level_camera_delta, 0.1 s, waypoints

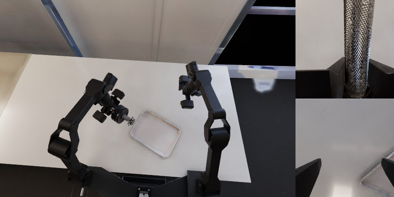R 203 785 384, -20 98 7, 0 8 -100, 86. L -177 776 290, 10 99 -6, 55 -1 83, 18. Camera 914, 1 90 43, 100 -1 0

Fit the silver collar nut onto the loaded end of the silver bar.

R499500500502501500501 L531501531509488501482
